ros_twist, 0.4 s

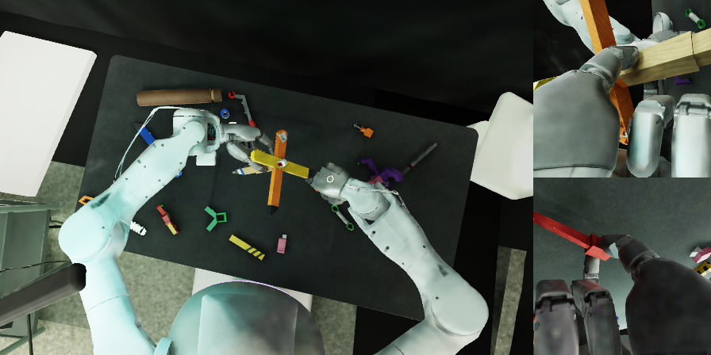R 428 -135 41, -6 6 -100, -71 -71 0, 10, tips -44 -87 194, -43 -105 195, -27 -79 96, -7 -82 91, 12 -87 82. L 453 19 227, -67 -68 -29, 65 -36 -67, 14, tips -46 84 191, -49 112 194, -26 78 96, -7 82 92, 11 86 82. Camera 381 10 1287, 4 1 -100, 16 -99 0

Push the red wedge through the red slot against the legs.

right_twist: {linear: {x: -0.001, y: 0.001, z: -0.001}, angular: {x: 0.00, y: 0.00, z: 0.00}}
right_gripper: {position: 0.000}
right_thumb: {thumb_x: 0.000, thumb_y: 0.000, thumb_z: 0.000}
right_index: {index_x: 0.000, index_y: 0.000, index_z: 0.000}
right_middle: {middle_x: 0.000, middle_y: 0.000, middle_z: 0.000}
right_ring: {ring_x: 0.000, ring_y: 0.000, ring_z: 0.000}
right_little: {little_x: 0.000, little_y: 0.000, little_z: 0.000}
left_twist: {linear: {x: -0.005, y: -0.019, z: 0.000}, angular: {x: 0.18, y: -0.06, z: -0.11}}
left_gripper: {position: 0.000}
left_thumb: {thumb_x: 0.000, thumb_y: 0.000, thumb_z: 0.000}
left_index: {index_x: 0.000, index_y: 0.000, index_z: 0.000}
left_middle: {middle_x: 0.000, middle_y: 0.000, middle_z: 0.000}
left_ring: {ring_x: 0.000, ring_y: 0.000, ring_z: 0.000}
left_little: {little_x: 0.000, little_y: 0.000, little_z: 0.000}
